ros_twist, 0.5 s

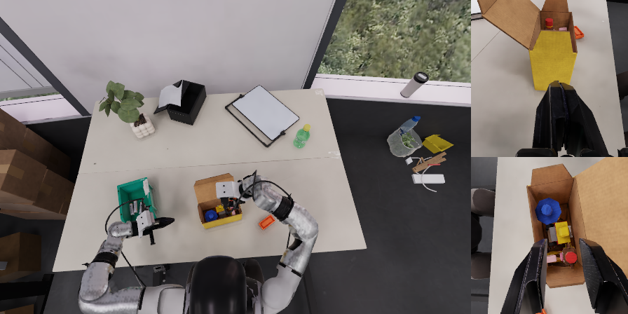R 286 -4 199, -6 57 -82, 100 8 -2, 28. L 231 189 155, 26 -87 -42, -96 -29 1, 0. Camera 69 -32 1002, 43 -1 -90, -2 -100 0

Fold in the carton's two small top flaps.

right_twist: {linear: {x: 0.030, y: -0.109, z: -0.019}, angular: {x: 0.40, y: -0.06, z: -0.39}}
right_gripper: {position: 0.000}
left_twist: {linear: {x: 0.035, y: -0.077, z: -0.013}, angular: {x: 0.00, y: 0.00, z: -0.04}}
left_gripper: {position: 0.000}
